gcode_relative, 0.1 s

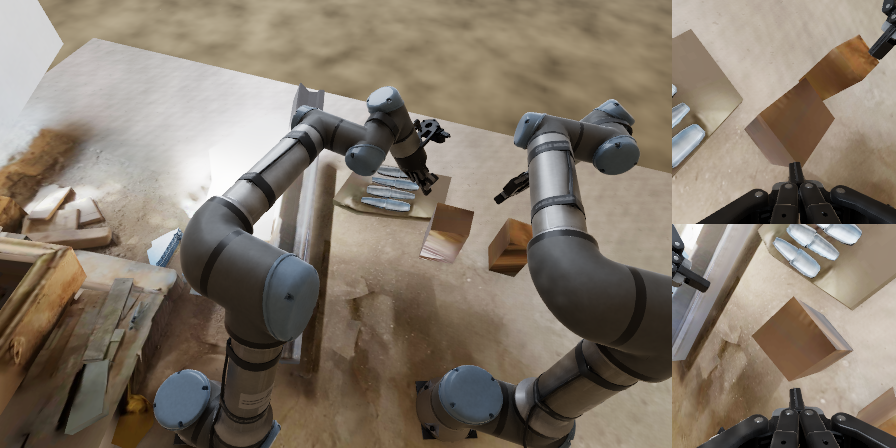R 467 -464 287, -8 52 -85, 50 -72 -49, 0. L 499 -272 285, -9 -49 -87, -81 -48 35, 1. Camera -151 9 1063, 57 -3 -82, -2 -100 3

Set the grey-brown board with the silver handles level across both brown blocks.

T2 G91 G1 X16.2 Y7.0 Z-10.4 A-0.2 B-1.9 C-1.5 S0.3
